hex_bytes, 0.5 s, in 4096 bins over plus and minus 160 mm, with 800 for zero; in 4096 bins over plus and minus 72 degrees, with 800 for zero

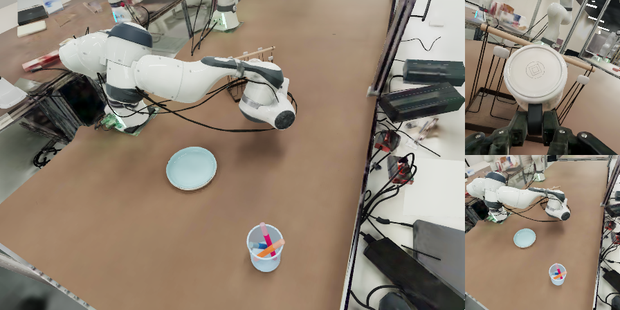R 59 624 951, -12 24 96, 89 -39 21, 17. Camera 738, -8 75 66, 99 11 0

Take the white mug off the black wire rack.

96086B5287FF7FD911FFC
